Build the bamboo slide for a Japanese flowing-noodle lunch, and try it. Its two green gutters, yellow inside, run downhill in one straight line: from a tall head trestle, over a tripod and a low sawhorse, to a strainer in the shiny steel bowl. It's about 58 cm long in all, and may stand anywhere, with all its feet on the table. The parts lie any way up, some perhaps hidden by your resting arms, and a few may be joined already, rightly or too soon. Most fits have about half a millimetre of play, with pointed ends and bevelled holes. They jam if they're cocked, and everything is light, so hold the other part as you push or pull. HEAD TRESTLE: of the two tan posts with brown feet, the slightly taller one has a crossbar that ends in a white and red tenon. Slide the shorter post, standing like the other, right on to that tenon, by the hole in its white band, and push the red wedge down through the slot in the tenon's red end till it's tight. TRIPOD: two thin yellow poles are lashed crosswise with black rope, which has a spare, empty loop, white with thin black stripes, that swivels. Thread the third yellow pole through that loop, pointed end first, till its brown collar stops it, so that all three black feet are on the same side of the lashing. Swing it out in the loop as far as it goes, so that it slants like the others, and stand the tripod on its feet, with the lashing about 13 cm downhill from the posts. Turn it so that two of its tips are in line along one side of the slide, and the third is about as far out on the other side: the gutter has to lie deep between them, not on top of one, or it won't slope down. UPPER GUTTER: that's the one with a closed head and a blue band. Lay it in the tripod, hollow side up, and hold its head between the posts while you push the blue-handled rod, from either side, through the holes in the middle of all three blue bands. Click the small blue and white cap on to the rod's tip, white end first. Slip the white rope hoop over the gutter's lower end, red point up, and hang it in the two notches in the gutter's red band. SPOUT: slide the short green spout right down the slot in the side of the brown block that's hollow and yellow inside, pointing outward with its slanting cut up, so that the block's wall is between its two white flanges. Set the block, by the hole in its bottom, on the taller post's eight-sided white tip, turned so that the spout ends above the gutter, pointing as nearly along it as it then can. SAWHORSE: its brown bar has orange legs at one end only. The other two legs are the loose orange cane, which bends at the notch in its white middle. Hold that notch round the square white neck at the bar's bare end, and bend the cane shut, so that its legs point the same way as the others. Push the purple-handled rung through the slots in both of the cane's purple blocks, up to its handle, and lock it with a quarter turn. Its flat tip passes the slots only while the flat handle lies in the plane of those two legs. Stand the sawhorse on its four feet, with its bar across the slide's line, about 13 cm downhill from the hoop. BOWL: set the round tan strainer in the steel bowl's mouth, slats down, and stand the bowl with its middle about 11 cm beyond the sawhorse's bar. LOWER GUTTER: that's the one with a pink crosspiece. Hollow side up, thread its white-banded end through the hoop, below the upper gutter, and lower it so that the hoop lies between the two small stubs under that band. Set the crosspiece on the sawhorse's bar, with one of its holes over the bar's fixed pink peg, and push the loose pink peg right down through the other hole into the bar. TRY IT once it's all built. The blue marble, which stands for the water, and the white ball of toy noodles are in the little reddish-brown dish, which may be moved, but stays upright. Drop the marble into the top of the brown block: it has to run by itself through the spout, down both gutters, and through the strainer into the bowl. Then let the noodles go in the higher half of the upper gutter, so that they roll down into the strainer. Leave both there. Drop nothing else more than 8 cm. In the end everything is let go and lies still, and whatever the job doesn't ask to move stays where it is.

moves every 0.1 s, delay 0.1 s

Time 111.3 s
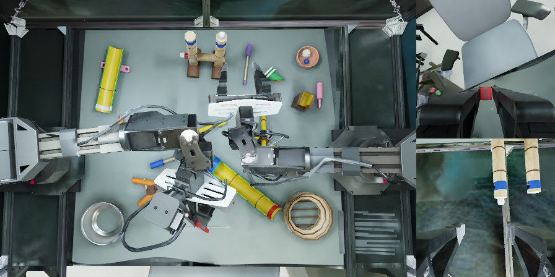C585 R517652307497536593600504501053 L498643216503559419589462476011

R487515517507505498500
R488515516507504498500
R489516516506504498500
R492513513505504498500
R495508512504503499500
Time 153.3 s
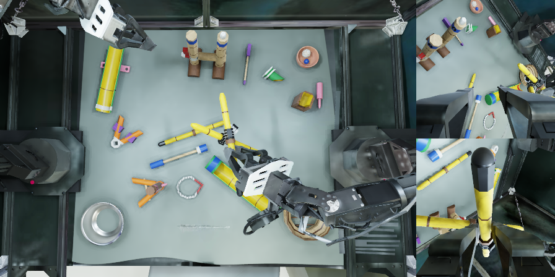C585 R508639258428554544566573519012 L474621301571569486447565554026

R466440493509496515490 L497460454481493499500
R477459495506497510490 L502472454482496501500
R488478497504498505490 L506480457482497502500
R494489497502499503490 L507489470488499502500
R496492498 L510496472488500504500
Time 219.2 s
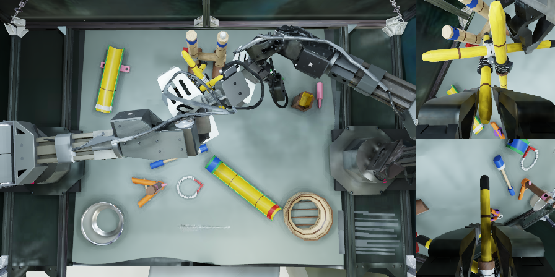C585 R504669290448580468515545588012 L491648289495586551449454573013

R498497499
R498497499
R498497499
R498497499
R498497500
R498497500
R498497499
R498497499
R498497499
R498497500
R498497500
R498497500
R498508500499501500490 L500511500
R498519499498501500490 L500522500499501501490
R498528497497501500490 L500531499499502502490
R499532495496502500490 L501535498498502502490
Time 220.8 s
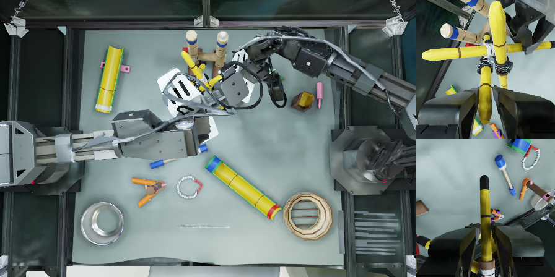C585 R504673291448579468516546587013 L490653290495586552449453572013

R499533494496502500490 L501536498498503502490
R499533494496502500490 L501536498498503502490
R500531494497502500490 L501534498498502502490
R500528494497501500490 L501530498498502502490
R500524494 L501527498
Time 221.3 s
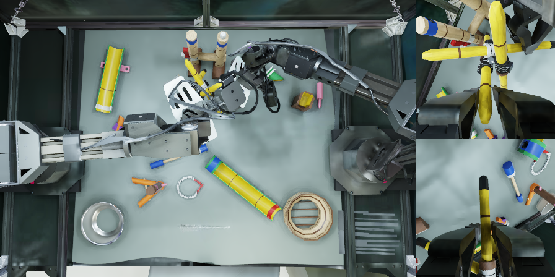C585 R503686290447578466517549586013 L490665289494586550451454574013

R501516495 L501519499
R501513495498501500490 L501517499
R501513495 L501516498499502501490
R501513495 L501516498
R501512495 L501516498
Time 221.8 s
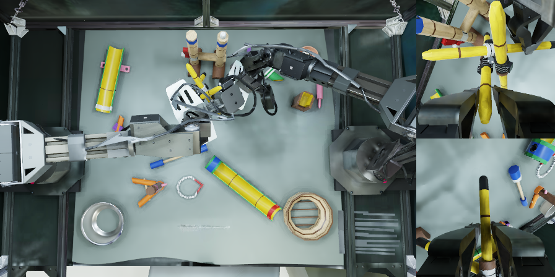C585 R503691289446577466517550585013 L490670289494587550452454574013

R501512495 L501515498499501502490
R501512495499501500490 L500515498
R501511495 L500514498
R501507495 L500511498
R501506494 L501509498
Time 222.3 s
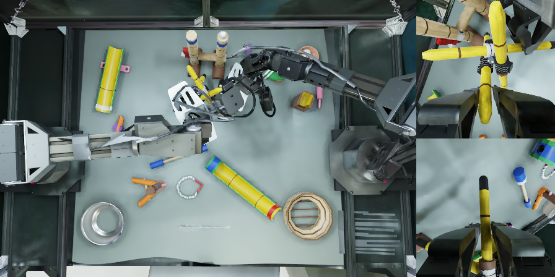C585 R503694289445577466518550585013 L490673289493587550452453575013

R501504494 L500507498
R501503494 L500507498
R501502495 L500507497
R501502495 L500507498
R501502495 L500506497
R501502495 L500506497
R502503495 L500506497
R502503495 L500506497
R501502496 L500506497
R501501496 L499505498
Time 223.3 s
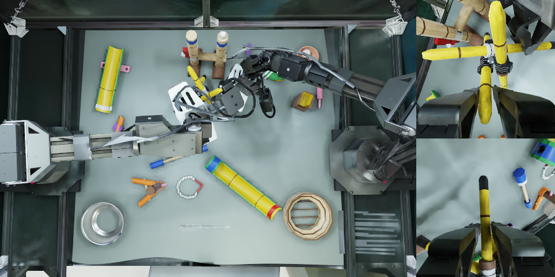C585 R503695289445576466518550584013 L491674289494587549452454575013

R500501497 L499505498
R501501496 L500504499
R501501496 L499504499
R501501496 L499504499
R500500497 L499504499
R500500497 L499504499
R500500497 L499504499
R500500497 L499505498
R500500497 L499504499
R500502497 L499506499
R499504497499499500490 L499508499
R499505498 L499510498
R499506499 L499510498
R499506499499499501490 L499510498499501502490
R499505499 L499510498
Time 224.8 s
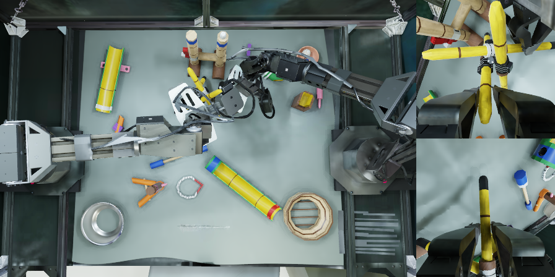C585 R503697289445576465518551584013 L491676289493587549452454575013

R499506499 L499510500
R499506499 L499510499499500501490
R499506499 L499510499
R500505499 L499510499
R500504499 L499508500
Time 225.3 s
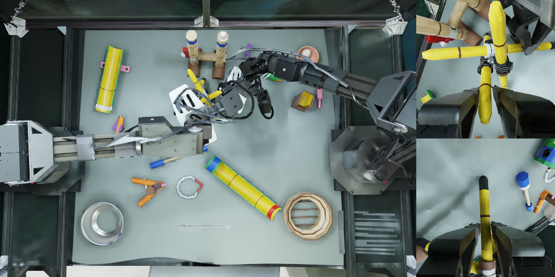C585 R503699288445576465517552584013 L490678289493587548452454575013

L500506500
R500502499 L499506500
L499506500
L499506500
L499506500
L499506500
L499506500
L499506500
L499506500
L500506500
L499506500
L499506500
R500500500 L499506500
R501498499 L499506500
R501498500500500500516 L499506500
R501498500500500500516 L500506500
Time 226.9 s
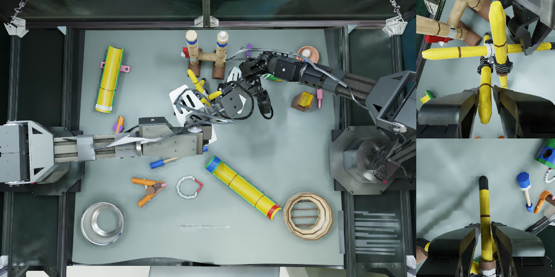C585 R502699288445575464517552584015 L490678288493587548452454575013

R501498500500499500513 L499506500
R503500502 L498505502
R504501503 L497505502
R505501503 L497505502
R505501503 L498505502
R505501503 L498505502
R504501503 L497504502
R504501503 L497504502
R504501503 L497504502
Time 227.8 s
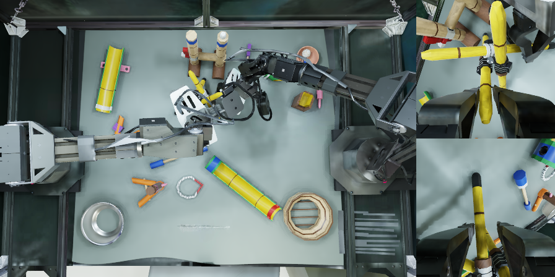C585 R502699287444574464517553583028 L491678288494587548452455575013

R504501503 L497505502
R504501503 L497505502
R503500503 L497505502
R502500504 L497504502
R501499503 L497505502
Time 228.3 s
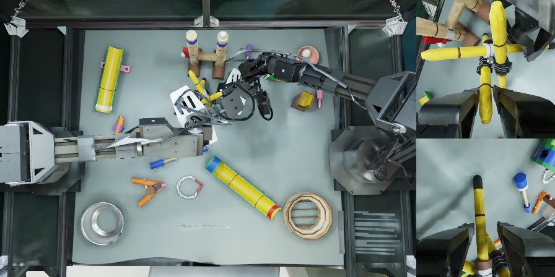C585 R502699287445575463516552584028 L491678288494587548452455575013

R501500503 L497505502
R501500503 L497505502
R501499503 L497505502
R501500503 L497505502
R501500503 L497505502
R501500503 L497505502
R500499503 L497505502
R501500503 L497505502
R501500503 L497504502
R500500502 L497505502
R500499502 L497505502
R500499502 L497504502
R500500502 L497504502
R500499502 L497505502
L498504502
L497504502
L497504502
L497505502
L497505502
L497504502
L497504502
R508497500 L498503501
R516495499 L499501501
R516498499 L498502501
R517501497 L499501500500500501490
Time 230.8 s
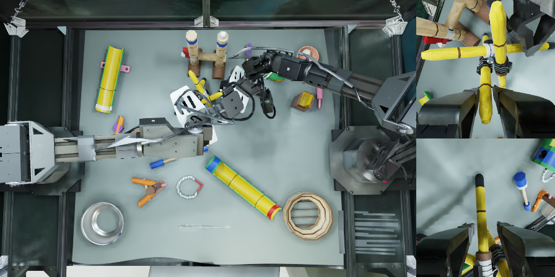C585 R505696289444575465516551584028 L491678288494587548452455575013

R517501495 L500501500
R518501494 L500500500500500500490
R513503495
R512504496
R512504496
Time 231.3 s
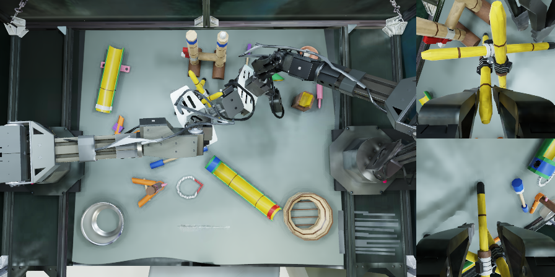C585 R510695288444575465516551585028 L491678288494587548452455575013

R513503496
R512503495
R512504495
R511504495
R508505496
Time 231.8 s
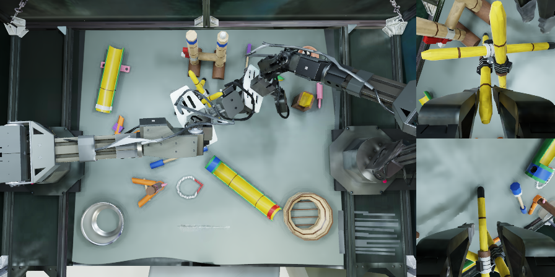C585 R513694288444575465516551584028 L491678288494587548452455575013

R506505496
R505506495
R505506495
R505506495
R505506495
R504506496
R504506496
R504506496
R504506496
R504507496
R504506496
R502505497
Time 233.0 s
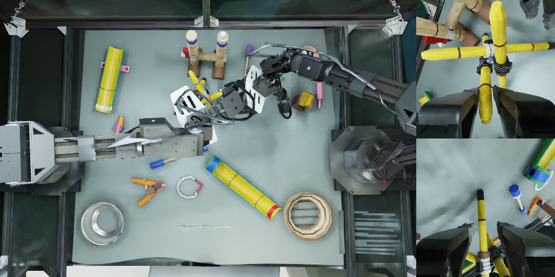C585 R514694288444575465516552584028 L491678288494587548452455575013

R502504498
R502504498
R502504498
R502504498
R502504498
R502504498
R502504498
R502504498
R502504498
R501503498
R500503499
R500503499
R500502500
R500502500
R500502500
R500502500
R500502500
hold
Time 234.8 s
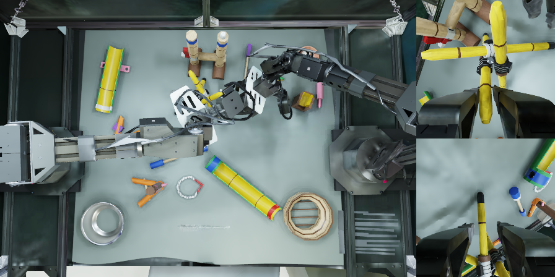C585 R515695287445575464516552584028 L491678288494587548452455575013

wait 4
L500500500500498500490
L500500501500496500490
L500499501500495500490
L500499502500494500490
L500499503500495500490
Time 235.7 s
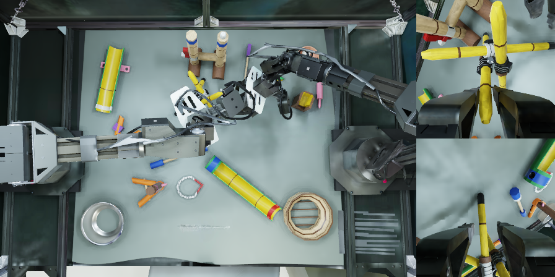C585 R515695287445575464516552584028 L491678288491587548449455573013

L500499503500497500490
L500500502
L500499503
L500499503
L500499503
L500499503
L500499503
L500499503
L500499503
L500499502
L500499502
L500499502
L500499502
L500499502
L500499502
L500499502
L500499502
L500499502500499499516
L500499502500499499516
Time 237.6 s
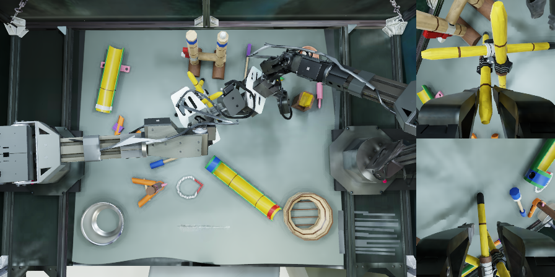C585 R515695287445575464516552584028 L491678287490588547448455572015

L500499502500500500513
L500498501
L500497501
L500495501
L500495501
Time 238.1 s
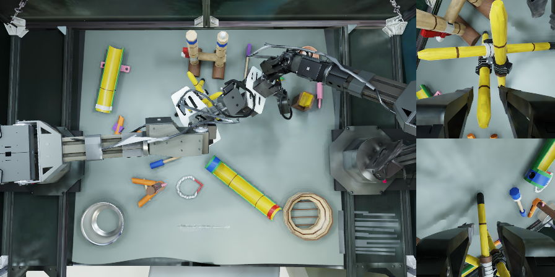C585 R515695287445575464516552584028 L491679288489588547447455572027

L500495501
L500495501
L500495501
L500495501
L501495501
L500495501
L500495501
L500495501
L500495501
L500495501
L500495501
L501496501
L501495501
L500495501
L500495501
L500496501
L501488497
L502481493
L503475489
L503473487
L503473485
L504472485
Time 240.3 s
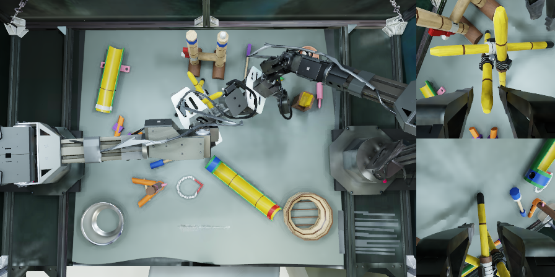C585 R515695287445575464516552584028 L492673285488588547447455572027

L503478489
L502486494
L501491497
L501491498
L501492498
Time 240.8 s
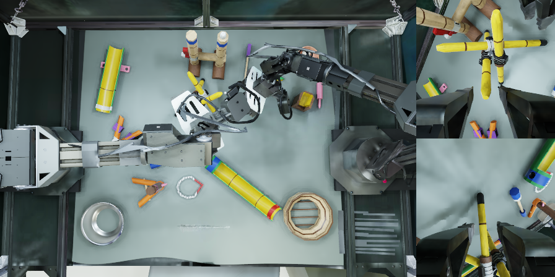C585 R515695287445575464516552584028 L492669283488588547447455572027

L500492498
L501493498
L500493498
L500493498
L500492498
L500492498
L500492498
L500493498
L495485486503503493519
L490478474504506488519
L489478472504507489511
L485479471504507488500
L480482472504507487500
